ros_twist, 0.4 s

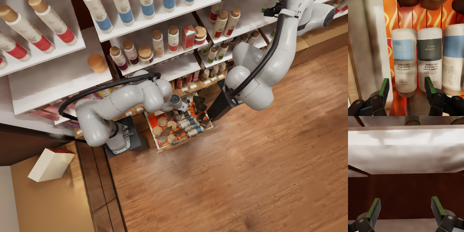R 246 -680 393, 85 0 -53, -1 100 -1, 91. L 50 -46 -252, 3 -14 -99, -100 2 -3, 68. Camera -318 148 1120, 23 -9 -97, -38 -92 -1

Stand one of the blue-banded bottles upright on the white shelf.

right_twist: {linear: {x: 0.000, y: 0.000, z: 0.000}, angular: {x: 0.00, y: 0.00, z: 0.00}}
right_gripper: {position: 0.091}
left_twist: {linear: {x: 0.000, y: 0.000, z: -0.007}, angular: {x: 0.00, y: 0.00, z: 0.00}}
left_gripper: {position: 0.068}
